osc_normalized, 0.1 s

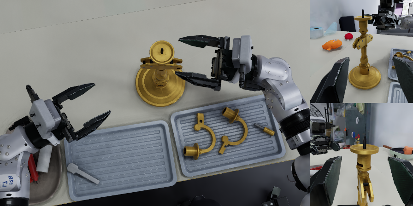R 362 -44 183, 29 94 20, 95 -30 0, 58. L 319 122 159, 34 -94 0, -94 -34 1, 54. Camera 142 50 822, 22 -4 -97, -19 -98 0

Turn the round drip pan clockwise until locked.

[0.009, 0.032, 0.004, 0.000, 0.000, 0.000, -0.55, 0.000, 0.000, 0.000, 0.000, 0.000, 0.000, -0.36]
